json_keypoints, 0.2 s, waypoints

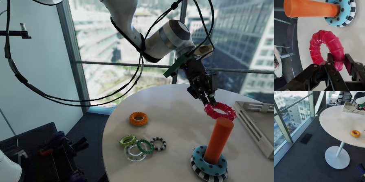R 666 -270 160, -18 -71 -68, 15 66 -74, 26. Camera 203 -437 432, 54 70 -47, 79 -61 0
{"arm": {"points": [687.4, -184.8, 241.6, 662.0, -285.7, 177.5, 669.0, -255.2, 143.4]}}

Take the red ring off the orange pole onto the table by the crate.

{"arm": {"points": [703.9, -176.8, 206.9, 681.0, -267.2, 130.7, 684.4, -253.7, 116.3]}}
